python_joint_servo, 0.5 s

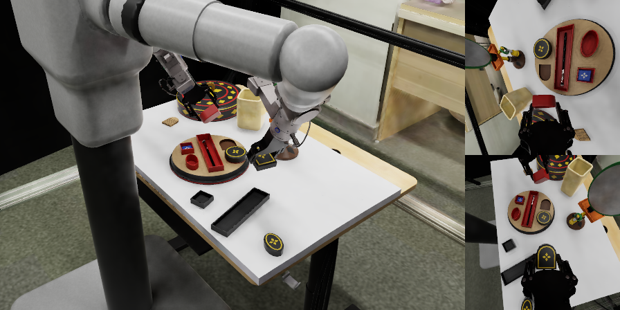R joints 88 73 -128 -112 43 14 25, 312 -192 121, 12 52 -85, 97 -23 0, 52. L joints -6 46 42 -117 42 20 -53, 362 116 100, 39 -35 -85, -81 30 -50, 57. Camera -359 -932 783, 51 66 -55, 79 -61 0
right.servo_j([1.532, 1.269, -2.242, -1.953, 0.742, 0.248, 0.439])
right.gripper.move(0.052)
left.servo_j([-0.110, 0.810, 0.727, -2.038, 0.731, 0.352, -0.924])
left.gripper.move(0.057)

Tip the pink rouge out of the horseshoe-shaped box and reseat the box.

right.gripper.move(0.011)
left.servo_j([0.175, 0.813, 0.503, -2.103, 0.513, 0.496, -0.784])
left.gripper.move(0.016)
